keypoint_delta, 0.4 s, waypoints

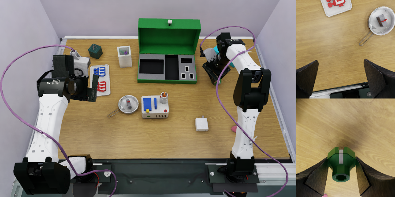R 348 909 630, -10 98 15, 80 -1 60, 47. L -250 744 441, 9 82 56, 99 0 -16, 82. Camera 947, 0 87 49, 100 0 0

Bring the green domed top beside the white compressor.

R577473472534500519460501470 L500500500504500499496500501
